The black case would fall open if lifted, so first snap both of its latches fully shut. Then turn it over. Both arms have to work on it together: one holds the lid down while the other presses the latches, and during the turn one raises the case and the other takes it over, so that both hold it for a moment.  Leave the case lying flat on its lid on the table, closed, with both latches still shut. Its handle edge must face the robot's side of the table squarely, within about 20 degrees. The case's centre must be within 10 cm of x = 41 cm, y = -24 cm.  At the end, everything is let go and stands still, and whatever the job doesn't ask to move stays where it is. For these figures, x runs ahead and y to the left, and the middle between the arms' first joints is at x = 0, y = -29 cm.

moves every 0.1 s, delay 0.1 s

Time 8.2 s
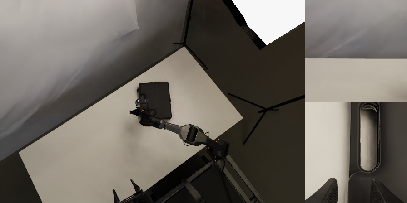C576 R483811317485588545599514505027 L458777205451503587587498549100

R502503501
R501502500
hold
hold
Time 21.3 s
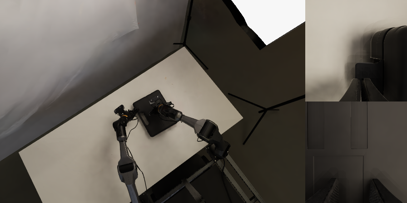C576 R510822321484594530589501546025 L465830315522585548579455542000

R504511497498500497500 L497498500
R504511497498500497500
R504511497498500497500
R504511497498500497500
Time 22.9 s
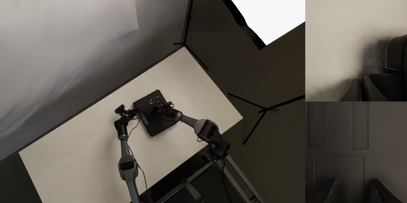C576 R510822322484594530589501546025 L465836317520586548578457545000

R504511496498501497500 L519502504
R504511496498501498500 L519502504
R504511496497501498500 L519502504
R504511495498500497500 L519502504
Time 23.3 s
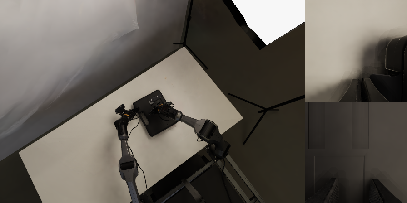C576 R510822322484594530589501546025 L465836317519586548578457545000

R504511496498500497500 L518502504
R504511495498500497500 L517502503
R503511495497500497500 L514501501
R503511495497500498500 L508502499
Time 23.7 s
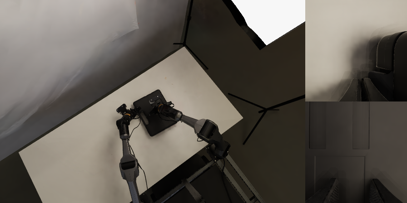C576 R510822322484594530589501546025 L468836319520585549579456544000

R503511495497500498500 L502502498
R504511495497500497500 L502501498
R504511495497500497500 L502501498
R503511495498500497500 L502502497
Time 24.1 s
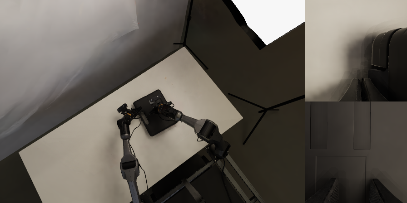C576 R510822322484594530589501546025 L469836319520585549579456544000

R503511495498500497500 L502501498
R503511495497500498500 L502501498
R503511495497500498500 L502501498
R503511495497500497500
R504511495497500497500 L492497497
R503511495497500498500 L483494494
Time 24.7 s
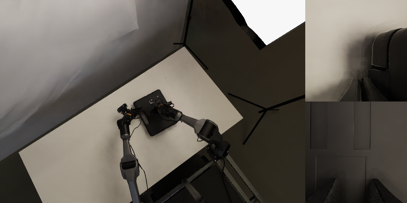C576 R510822322484594530589500546025 L469836319520585549578456544000

R503511495498500498500 L469479484501502498500
R503511495498500497500 L454464475503502496500
R503502495497500497500 L443447468505501495500
R503492495497500498500 L433434467509497495500
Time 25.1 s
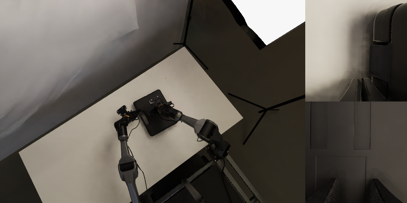C576 R510822322484594530589500546025 L468831312532583545575449541000

R497476486497500497500 L439441473509496498500
R490459478498501498500 L451454479507497499500
R474459458 L464473487504498502500
R457462442 L473485491502498503500
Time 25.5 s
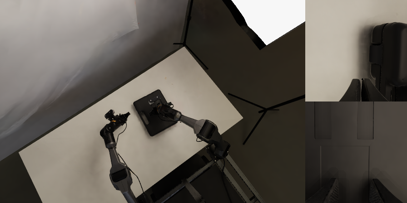C576 R509818317489596526589498545025 L456816306536577552571441539000

R450468435501501503500 L476490493502498504500
R452473437 L475491495502497504500
R466478453 L474490496502497505500
R477480467 L474489496502497505500
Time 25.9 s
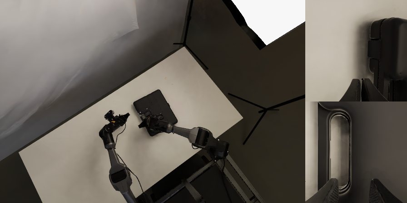C576 R492814296487596526589499546025 L457816305537577551571441539000

R489481484 L477491497502497505500
R495482494 L483493498502498504500
R498482498 L492497499
R499482500 L498500500
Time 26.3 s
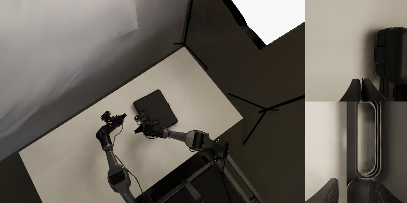C576 R489814292488596527589499545025 L451814304533578553572442539000

R499482499
R498482499 L500502501
R499484499
R499487499
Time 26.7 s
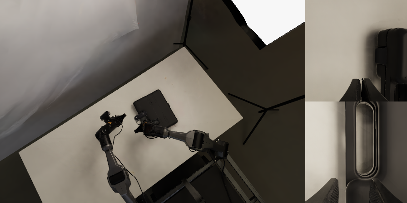C576 R489812292488595527589498545025 L450814304533578554572443539000

R499491499
R499495500
hold
hold
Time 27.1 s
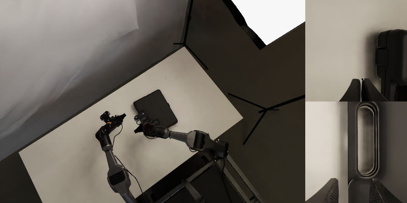C576 R489810292487595528589499545025 L450814304532578554572443539000

hold
R498509503
R495518507498500499500
R492537512496500498500
R489554518494500497500
R490558518493500497500 L501499498500500499514
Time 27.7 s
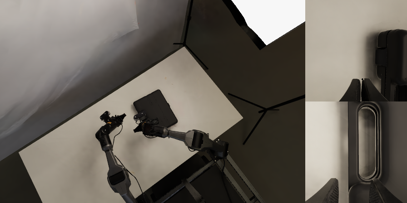C576 R488815294489596527590498544025 L450814304532578554572443539000

R491552515493500497500 L502497497500501499505
R492539510495500499500 L503491495502502498500
R493529507496499500500 L505484494504503497500
R495519504 L508477491505504496507
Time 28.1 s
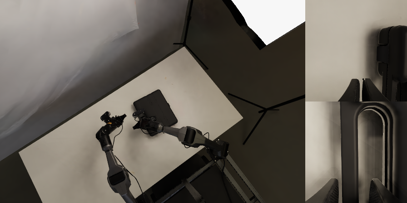C576 R486831298493598520590497544025 L452814303534577553572442538001

R496512503 L508472489506504495507
R497507502 L511468486507505494507
R498506502 L514465485508505493505
R498505502499500501475 L517462483509506493507
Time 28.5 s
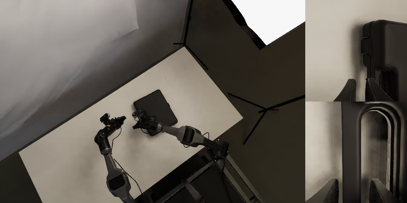C576 R485832298493598520589498545025 L454805300539572557570436532009

R499504502499500501475 L519461482509506492505
R501494500500500501488 L520461482510506493507
R502484499500500501488 L521461483510506493505
R504466496498498508488 L523462483510505493507
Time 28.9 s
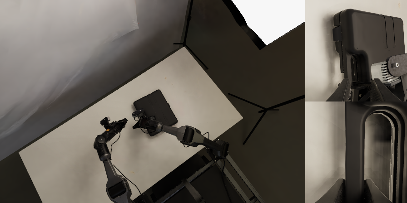C576 R485832299492598519589499545013 L459794295547563562567429522017

R507448492496496515490 L524462483510505493505
R508432490495493524490 L525462483511505493507
R505423490496491531490 L525462484511504493505
R504422490497489534490 L526463484512504493507
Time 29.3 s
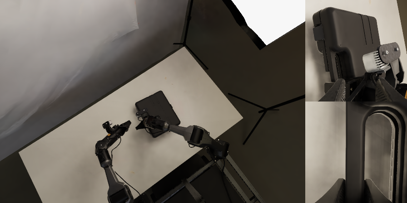C576 R489821295479597511587514547013 L465785290552555565563423514025

R504424488497489535490 L526464484512504493500
R504428487497489535490 L528464484512503494506
R504430487497489536490 L528464484512503494500
R503432488497489536490 L529465484512503494507
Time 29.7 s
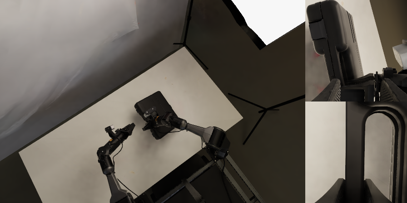C576 R493802290447585499572545553013 L472775285556543570558419504032

R504432489498490537490 L529466485512502494505
R504432490499491537490 L527470487511502495506
R506432489499491537490 L524472488511501495500
R506435488498491535490 L519477490509501496500
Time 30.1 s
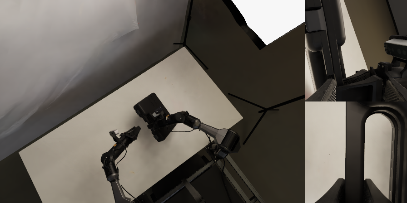C576 R495786286421560488546571554013 L480765281559532574553416494040

R507438485498490533490 L516480492508500497500
R506448486499492527490 L512484494506500498500
R505456488500493521490 L509487496505500498500
R503466491502495514490 L506490497504500499500
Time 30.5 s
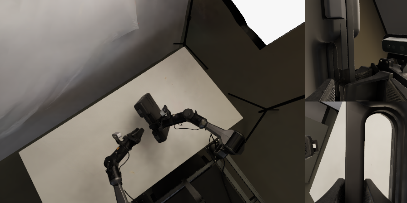C576 R496774283409536480521583552013 L485761278560526576551415489041

R502473493502496510490 L504493498503501499500
R501477494503497508490 L503494499
R501479494502497507490 L503494499
R501479494502497507490 L503494499
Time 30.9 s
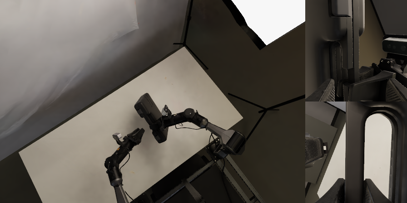C576 R496772283408532479517584552013 L485760278559524577551415488041

R501479494502497507490 L503494499
R501482494502498506490 L503495499
R500487496502499504490 L503496499
R500493499 L503497499
